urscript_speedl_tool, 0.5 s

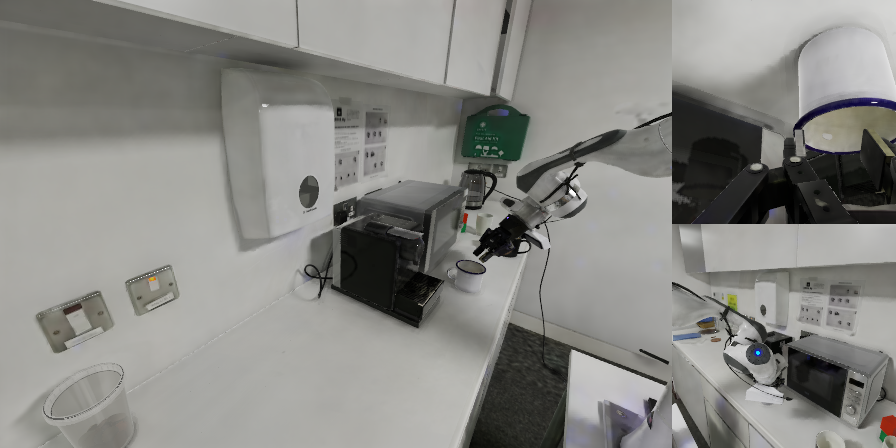R 485 436 835, -64 77 -1, 0 -1 -100, 40. Camera 546, 0 36 93, 100 0 0

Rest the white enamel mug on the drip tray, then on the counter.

speedl(in_tool([0.000, 0.001, 0.001, 0.00, 0.01, 0.00]), a=5)
rq_move(138)
